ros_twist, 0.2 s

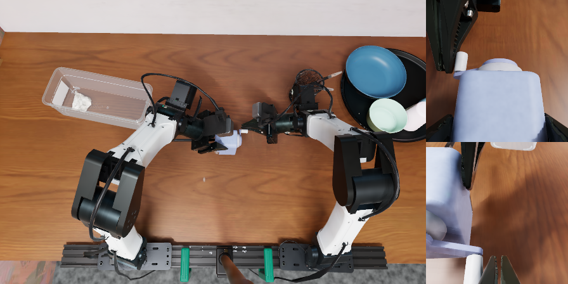R 368 -61 76, 8 90 -43, 100 -8 2, 2. L 318 9 106, -2 -76 -65, -100 2 1, 57. Camera 32 43 895, 33 0 -94, 1 -100 1

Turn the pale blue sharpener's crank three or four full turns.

right_twist: {linear: {x: -0.091, y: -0.001, z: -0.045}, angular: {x: -0.02, y: 0.21, z: 0.03}}
right_gripper: {position: 0.001}
left_twist: {linear: {x: -0.002, y: -0.001, z: 0.000}, angular: {x: -0.01, y: 0.01, z: 0.00}}
left_gripper: {position: 0.016}
